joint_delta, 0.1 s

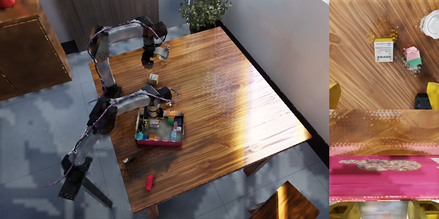R joints 53 139 119 -67 -2 -47, 285 155 27, -1 5 -100, 99 16 0, 43. L joints 47 91 82 -78 4 47, 204 433 173, 9 0 -100, 0 -100 0, 93. Camera 495 -430 1084, -14 53 -84, 97 24 -1

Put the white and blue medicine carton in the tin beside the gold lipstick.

R502493501480506499497
